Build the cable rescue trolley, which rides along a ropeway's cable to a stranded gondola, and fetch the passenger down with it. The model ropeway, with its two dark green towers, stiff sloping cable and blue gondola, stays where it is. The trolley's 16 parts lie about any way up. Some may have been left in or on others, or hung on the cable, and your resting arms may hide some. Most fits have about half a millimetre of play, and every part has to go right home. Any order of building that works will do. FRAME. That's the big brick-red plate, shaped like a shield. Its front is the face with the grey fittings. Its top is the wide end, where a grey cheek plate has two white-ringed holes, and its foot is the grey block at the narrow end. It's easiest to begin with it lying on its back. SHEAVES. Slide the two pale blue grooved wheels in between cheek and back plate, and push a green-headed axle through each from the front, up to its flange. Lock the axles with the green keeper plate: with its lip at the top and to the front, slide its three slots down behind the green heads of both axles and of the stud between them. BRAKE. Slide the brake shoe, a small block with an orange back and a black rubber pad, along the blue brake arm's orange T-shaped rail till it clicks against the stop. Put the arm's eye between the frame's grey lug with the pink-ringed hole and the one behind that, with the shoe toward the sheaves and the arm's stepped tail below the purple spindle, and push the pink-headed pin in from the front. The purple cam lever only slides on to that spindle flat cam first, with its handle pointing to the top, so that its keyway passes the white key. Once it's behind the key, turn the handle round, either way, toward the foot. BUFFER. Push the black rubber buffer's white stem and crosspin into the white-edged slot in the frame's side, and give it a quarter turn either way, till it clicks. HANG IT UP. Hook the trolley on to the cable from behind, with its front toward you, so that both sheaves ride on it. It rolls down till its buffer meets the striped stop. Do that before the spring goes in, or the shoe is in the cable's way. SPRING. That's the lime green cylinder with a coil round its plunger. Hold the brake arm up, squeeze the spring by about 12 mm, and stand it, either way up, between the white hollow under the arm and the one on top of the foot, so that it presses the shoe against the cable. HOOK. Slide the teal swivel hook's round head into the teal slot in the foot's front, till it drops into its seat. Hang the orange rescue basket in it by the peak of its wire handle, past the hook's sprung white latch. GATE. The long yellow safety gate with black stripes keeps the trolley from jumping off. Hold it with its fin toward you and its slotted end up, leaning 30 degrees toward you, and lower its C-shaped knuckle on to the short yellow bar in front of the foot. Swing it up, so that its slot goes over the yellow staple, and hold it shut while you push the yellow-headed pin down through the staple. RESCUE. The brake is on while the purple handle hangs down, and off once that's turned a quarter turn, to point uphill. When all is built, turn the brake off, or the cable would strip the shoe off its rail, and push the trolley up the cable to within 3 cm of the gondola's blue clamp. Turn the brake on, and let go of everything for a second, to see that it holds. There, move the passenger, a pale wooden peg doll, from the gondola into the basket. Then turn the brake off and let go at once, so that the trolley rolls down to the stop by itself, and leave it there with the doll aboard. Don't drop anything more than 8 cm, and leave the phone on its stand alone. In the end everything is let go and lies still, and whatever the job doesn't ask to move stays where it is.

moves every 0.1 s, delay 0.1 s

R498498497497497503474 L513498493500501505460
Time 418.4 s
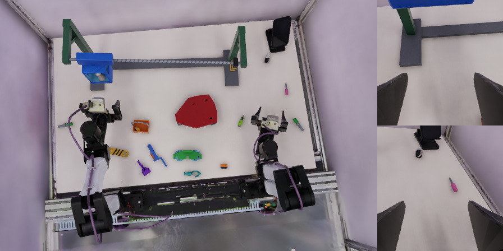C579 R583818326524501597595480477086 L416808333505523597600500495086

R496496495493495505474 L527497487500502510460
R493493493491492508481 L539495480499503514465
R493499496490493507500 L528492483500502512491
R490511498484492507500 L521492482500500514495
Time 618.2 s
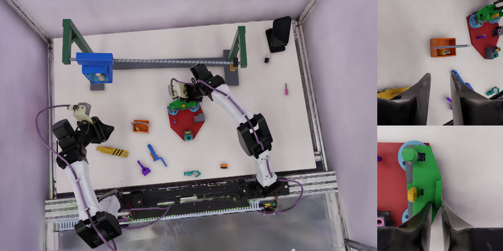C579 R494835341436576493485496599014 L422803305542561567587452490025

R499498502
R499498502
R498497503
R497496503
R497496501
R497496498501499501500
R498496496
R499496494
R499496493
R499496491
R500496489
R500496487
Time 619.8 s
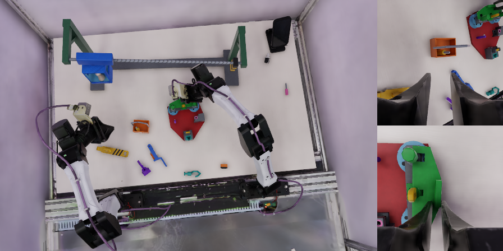C579 R494835341435575495485494599013 L422803305542561567587452490025

R500497487
R500496488
R499497491
R500497495
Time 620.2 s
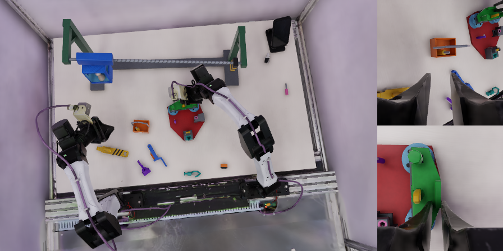C579 R493835339435575494484494599013 L422803305542561567587452490025

R502497499
R502497499
R502498499
R502498499
R501498500
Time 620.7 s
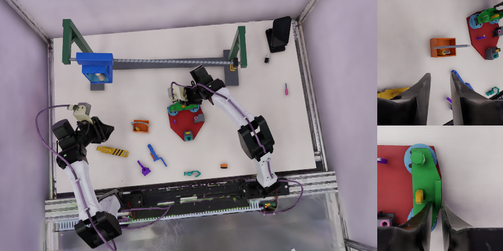C579 R493835338435576494484494599013 L422803305542561567587452490025

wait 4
R501500503
R501500504
R501492504503500500500
R501483503506500501500
R508476505511501502500
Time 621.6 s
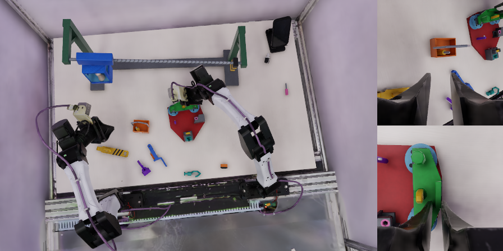C579 R494834338435576493484495599013 L422803305542561567587452490025

R514470507515501503500
R518468510518500503500
R519469519522500504500
R512480524519500503500
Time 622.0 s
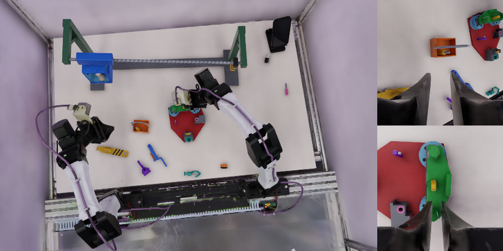C579 R498826333435576497484490598013 L422803305542561567587452490025

R508491525516501502500
R501497526512500501500
R499501522510500501500
R499501521510500501500
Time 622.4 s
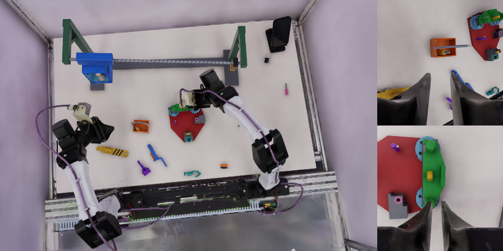C579 R501822334434575502484483597013 L422803305542561567587452490025

R499501521509500501500
R499501519508500501500
R500502515506501501500
R499503510503500501500
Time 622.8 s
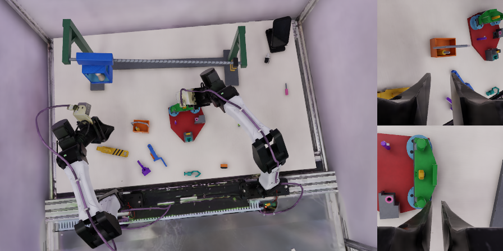C579 R501822337433574507484477596013 L422803305542561567587452490025

R498504505
R499506500
R500505498
R500502498
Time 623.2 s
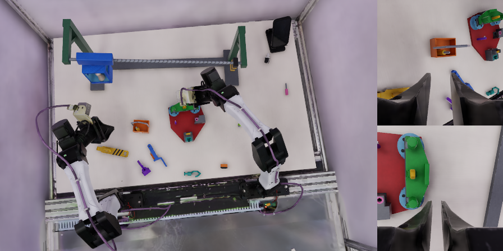C579 R501822340433573509484474595013 L422803305542561567587452490025

R500500498
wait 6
R499500498
R499500498
R499500498
hold
hold
hold
hold
hold
R505501486499502495529
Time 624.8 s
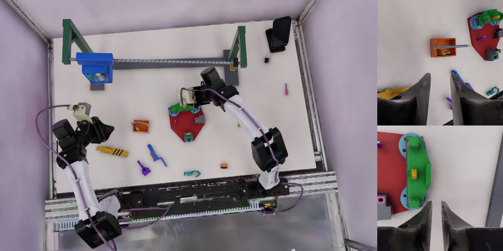C579 R501823339433574508484475595013 L422803305542561567587452490025

R511502472498503490529
R518504462497505486521
R521498455499506483500
R523491457501508482500
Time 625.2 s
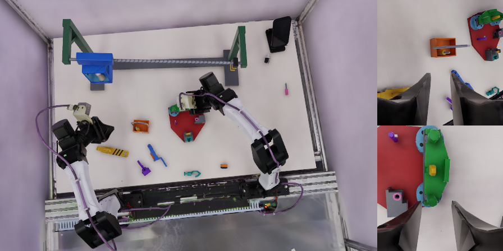C579 R503827332439579504483481597042 L422803305542561567587452490025

R525492460501509482500
R528496460501510481500
R530501459500510480500
R531501459499510479500
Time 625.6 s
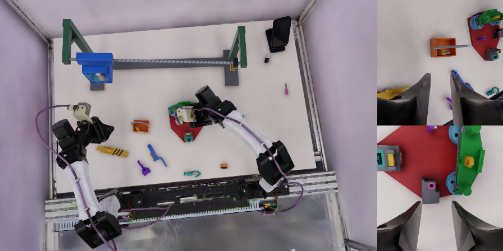C579 R508825318451587505484485598042 L422803305542561567587452490025

R530499460500510480500
R531499460500510480500
R532500460500510480500
R533499459500510479500
